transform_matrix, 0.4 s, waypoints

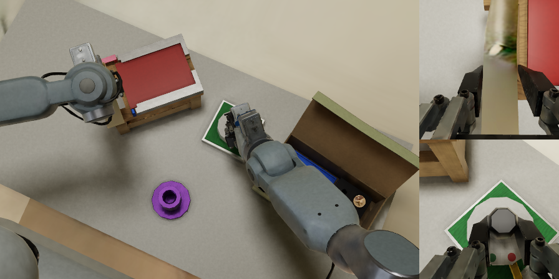R 497 -82 98, 39 42 -82, 72 -69 -1, 24. L 408 205 188, 21 19 -96, 69 -72 0, 37. Camera 140 -180 1380, 22 10 -97, 41 -91 0
right matrix: 0.567 0.723 0.393 0.497 0.588 -0.690 0.421 -0.082 0.576 -0.007 -0.817 0.098; gripper: 0.024
left matrix: 0.692 0.691 0.210 0.408 0.663 -0.723 0.194 0.205 0.286 0.005 -0.958 0.188; gripper: 0.037

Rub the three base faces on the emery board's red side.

right matrix: 0.568 0.724 0.392 0.497 0.588 -0.690 0.421 -0.082 0.575 -0.009 -0.818 0.098; gripper: 0.000
left matrix: 0.688 0.694 0.213 0.417 0.665 -0.720 0.199 0.190 0.291 0.005 -0.957 0.177; gripper: 0.000
